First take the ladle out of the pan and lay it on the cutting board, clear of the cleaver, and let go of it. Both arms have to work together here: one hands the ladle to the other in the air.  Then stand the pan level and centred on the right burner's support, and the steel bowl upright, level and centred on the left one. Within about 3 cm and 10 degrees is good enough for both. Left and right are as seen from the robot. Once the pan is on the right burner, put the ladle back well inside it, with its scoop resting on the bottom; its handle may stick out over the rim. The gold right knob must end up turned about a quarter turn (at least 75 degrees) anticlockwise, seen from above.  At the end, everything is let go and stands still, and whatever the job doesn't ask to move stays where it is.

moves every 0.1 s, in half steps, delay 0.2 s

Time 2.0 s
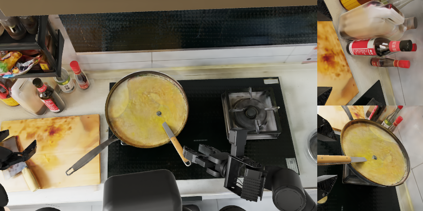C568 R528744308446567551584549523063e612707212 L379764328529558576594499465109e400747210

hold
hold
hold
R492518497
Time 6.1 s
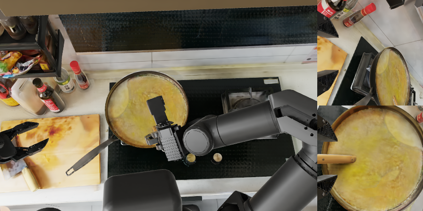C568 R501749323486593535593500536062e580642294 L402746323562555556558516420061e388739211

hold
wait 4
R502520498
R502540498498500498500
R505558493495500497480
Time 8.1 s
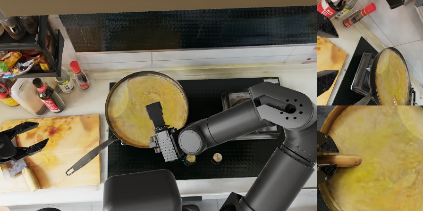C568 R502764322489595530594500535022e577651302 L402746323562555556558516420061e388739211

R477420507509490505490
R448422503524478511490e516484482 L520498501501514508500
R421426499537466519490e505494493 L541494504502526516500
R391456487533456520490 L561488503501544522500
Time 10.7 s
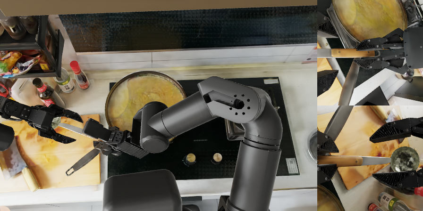C568 R447755320445579526535493593022e549652310 L434748322563577489465516408061e366713249

Re513520508 L524522499488500500460e505498521
L506506501496500501460
L500498502500500500471
L500500500500500500487
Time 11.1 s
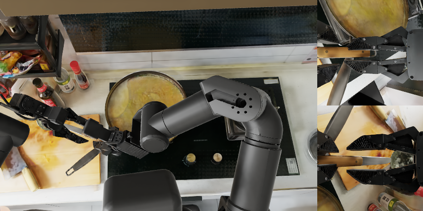C568 R446755319445579526535494594022e550653311 L439753322563575482464508407022e368716253

L500500498500500500488
L500500498500500500488
L500500498500500500488
R502500502500500498538
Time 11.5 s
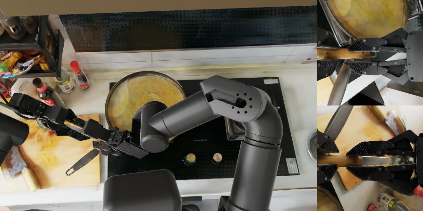C568 R446755319445579526535494594022e550653311 L439753322563575482465508407021e368716254

R502500502500500498538
R500498500500500500531
R499500496498500500514
hold
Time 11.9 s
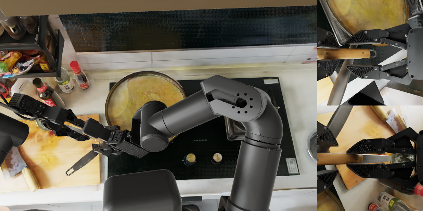C568 R447755320445580526535493593054e550654311 L439753322563575482464508407021e368716253

hold
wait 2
R519484491 L480510517492486503490
R538468482 L460520532485472508490
R546460481 L427552539482466513490
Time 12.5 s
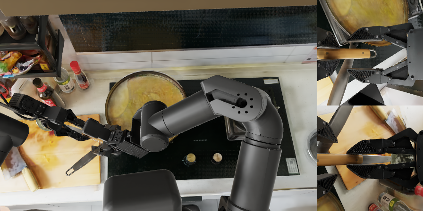C568 R447754319445580526535494593058e552653310 L439753322563575482466507406021e368716253

R544462484e560488483 L406576536480468515490
R532474483496506513517e570520494 L407602501490494512490e495492491
R516486482488514526517 L421612469503520508490e496500484
R509508466475522538513 L439620442510538503490
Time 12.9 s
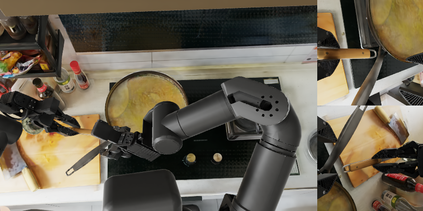C568 R455746316443578526536496593061e564653308 L422767329559580486483495402021e368716253

R506518457468526547505 L458620429516550498490
R504530445461526550500 L478600447510538499490
R500534441457526551500 L490580469504520499490
R496538444457520553500 L501560490502508500490
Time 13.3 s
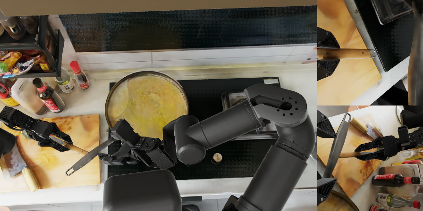C568 R455746310424560525547526584074e579671307 L412789317552582477455504411021e369719251

R494542444459516554500 L501554496
R499552468465518553500 L502528500e503502510
R502556484469518555500 L500510500e497492507
R507564505475528552500 L497504496
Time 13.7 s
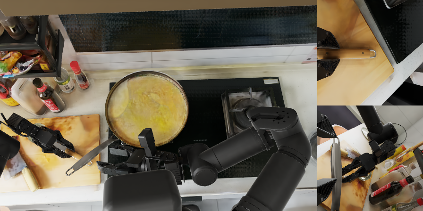C568 R452749301407529523537563568074e587700301 L413799317552582477452506412022e372724253

R507570517479536550500e467660426 L497504496
R501560510483532537500e462630431 L497504496
R501548508486526526500 L499504496
R498520502492514513500 L499504496
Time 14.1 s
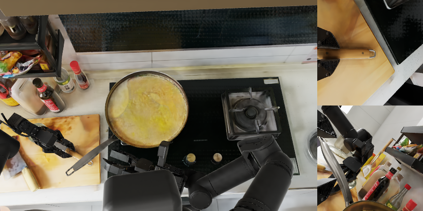C568 R453760305409501541524582552074e584725291 L412799317552582477452505413022e371723253

R498512498496504503500 L499504496
L500504498
L500504498
L500504498
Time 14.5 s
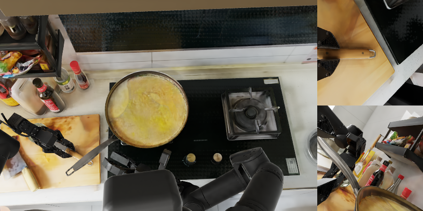C568 R453762306411496546522585548074e580734286 L412799317552582477452505413022e371723253

L499504496
L499504496
L499504496
L500502498
L500504498
L500504498
L500502498
L499502496
R485502508 L499504496500500500534
R468504519 L500504498500500500534
R455504527 L500500500500500498528
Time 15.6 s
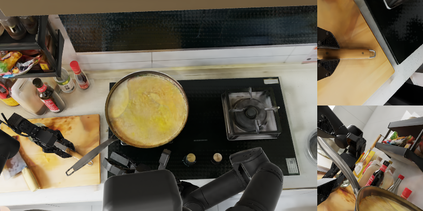C568 R452762306412497547522585548074e579734287 L412799316551583476452505413026e372723254

R450502529 L501496504502500498512
R454500529 L487474510
R461498524 L474454516
R480500513500500500460 L459434522508500501500
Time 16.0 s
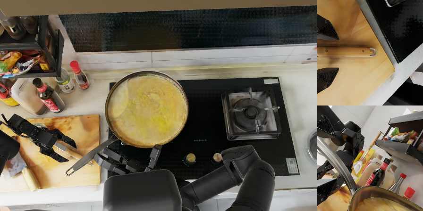C568 R444764311412497547522585548074e573736289 L412799316552582476452505413054e371722253

R493498505500500500460 L453428523512500502500e473450496
R498498500502500500460 L440412517525504503500e460428475
R498498500502500500460 L433402510533506503500
R500500500500500500462 L425400499531504506500
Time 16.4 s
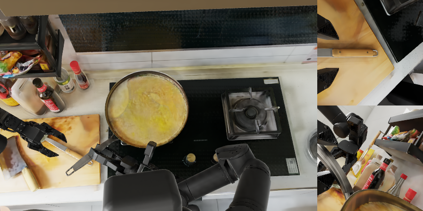C568 R440764313412496547522585548039e570736290 L402784320551584483451513414054e366712251

R500498500500500500463 L424400495529504504500
R500482500500500500463 L426404490525504505500
R500466500 L426408490521502503500
R498450500 L440428490517502504500
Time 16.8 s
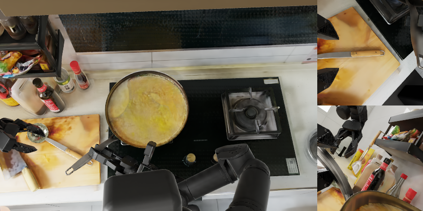C568 R441764313412497547523585547039e570736290 L389766320549587499448528419054e360696244

R496434501507498505490 L455448494512500502500
R494426501509498507490 L477474495
R496430503507498505490 L492494499
R496450503505498505490e510492503
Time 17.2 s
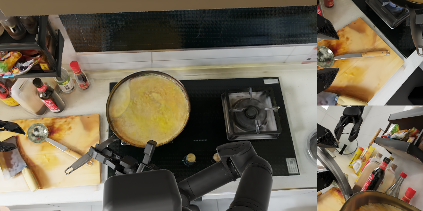C568 R441759313412500547525586545039e571734292 L378752318548588508447536423054e359684240

R497460505507498507490e506498497
R497468505507500507490
R496472503505500505490
R496472503505500505490
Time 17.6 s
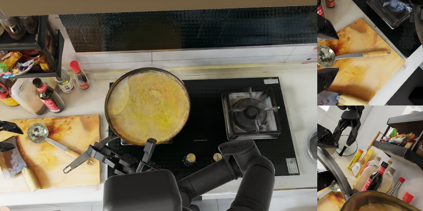C568 R441756313412501547525586545039e573732292 L378752318548588508447536423054e359684240

R494470503505498507490
R496476501505498505490
R498488502
R500494502
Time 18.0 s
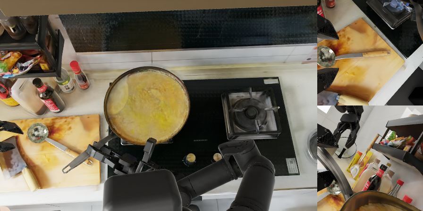C568 R441754313411498547523585547039e573732292 L378752318548587508447536423054e359684240

R500494500
R500494500
R500498500
R500500502
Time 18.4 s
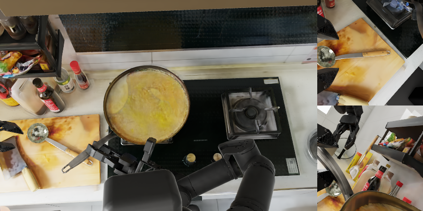C568 R441753313411498546522585547039e573732292 L378752318548587508447536423054e359684240

hold
hold
hold
R527500504
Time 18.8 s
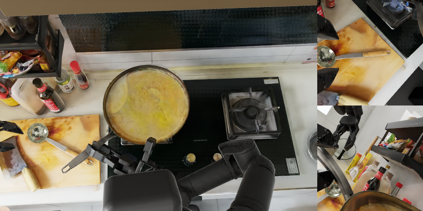C568 R441752313411497546522585548039e574732292 L378752318548587508447536423054e359684240

R551500507
R586504510500504498490
R606506509
R623504513
R630504516498504500490
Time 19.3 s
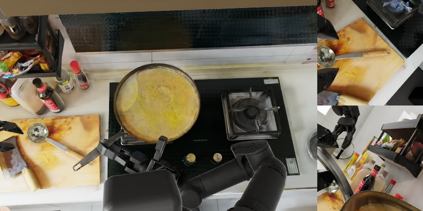C568 R453751315412496547522585548039e584727289 L378752318548587508447536423054e359684240

R634504517e603432427
R634506515e595426418
R634502519498506498490
R634498521500508500490
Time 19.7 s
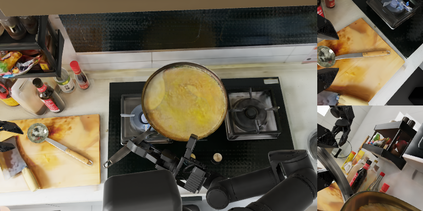C568 R478752317412496547521585548039e604714278 L378752318548587508447536423054e359684240

R634502519498506500490
R634504519498506498490
R639504525500508498490
R639504527502508500490
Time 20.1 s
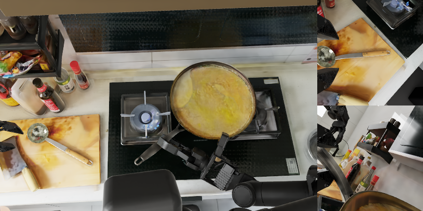C568 R504751320413495549521586546039e617699261 L378752318548587508447536423054e359684240

R637506527502508500490
R637504527502510500490
R623508525500510500490
R606514523500510500490
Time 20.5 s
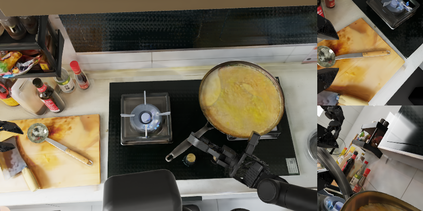C568 R534753323414494551522586546039e621690247 L378752318548587508447536423054e359684240

R561526518500508500490
R528536512500508500490
R507540503
R506546499
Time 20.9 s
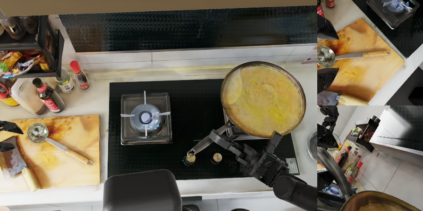C568 R547757326417494555524586546039e621689246 L378752318548587508447536423054e359684240

R510530503
R510512503
R510508501
R510508501
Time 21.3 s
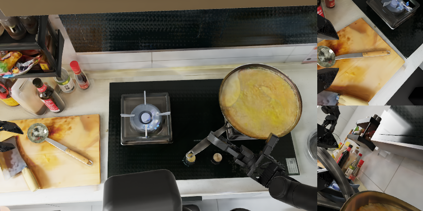C568 R546761326416493554523586546039e621692250 L378752318548587508447536423054e359684240

R510508501
R510508501
R508508501
R506508499
R504508499
R504506499
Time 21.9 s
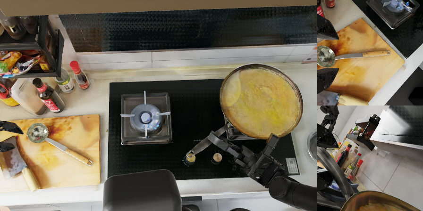C568 R547761326417493555523586546039e621692250 L378752318548587508447536423054e359684240

R502506500
R502506498
R502504498
R502504500
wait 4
R500500500500500498537
R500500500500500498537
R498498498502498500534
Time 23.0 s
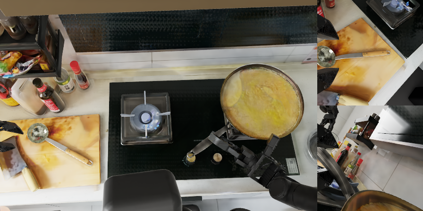C568 R548762326417494556524586545040e621692250 L378752318548587508447536423054e359684240

R494496499502498502517
R496498499500498500505
hold
hold
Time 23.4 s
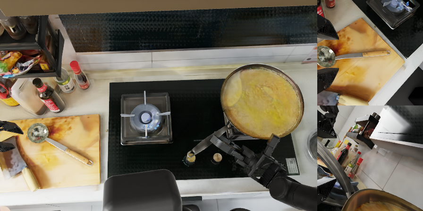C568 R548762326417494556524586545073e621692250 L378752318548587508447536423054e359684240

hold
R520500487
R542502472
R561510461497504496500
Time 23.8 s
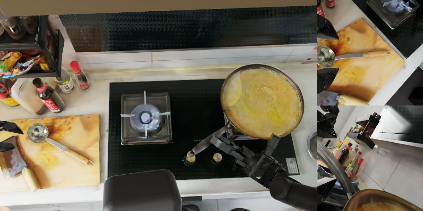C568 R548761325417493555523586546073e621691248 L378752318548587508447536423054e359684240

R562514455495506493500
R546510453488512473500
R527506452483518454500
R514486445485526450489
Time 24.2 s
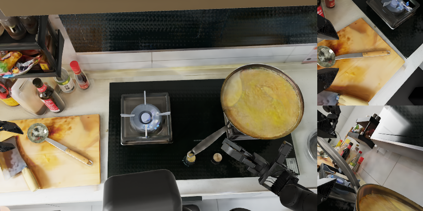C568 R559764317419504559534585541073e620684238 L378752318548587508447536423054e359684240

R507482438487528449489
R505488435493536454491
R503496437502544459500
R498518444502548469500e479522438
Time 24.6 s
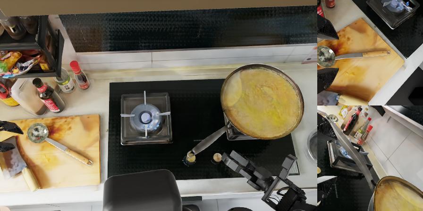C568 R562762307441536572571566525064e616671217 L378752318548587508447536423054e359684240

R496532460503548475500e488568443
R494542485501546476500
R486550498497542476500
R480562513488538471500
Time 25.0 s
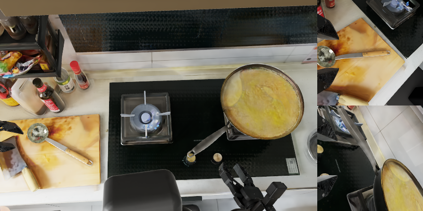C568 R563768298480545587589546497063e612679206 L378752318548587508447536423054e359684240

R477570525481538466500
R471564536477534467500
R468562543475532467500e406686493
R469544541480524477500e410652509
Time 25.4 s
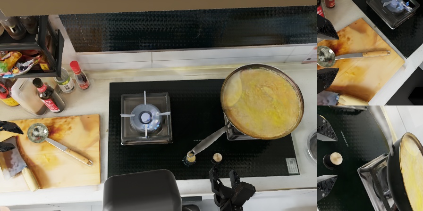C568 R561784299517559579593518467063e603706199 L378752318548587508447536423054e359684240

R473530536486516484500
R487516520493508491500
R490504512
hold
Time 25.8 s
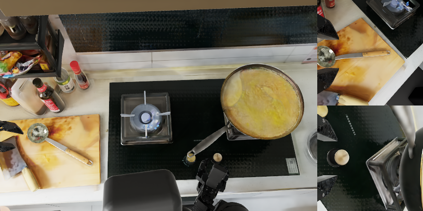C568 R558791305535564568589500454063e591728200 L378752318548587508447536423054e359684240

hold
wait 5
R510516515
R519532532
R526536541500500500485
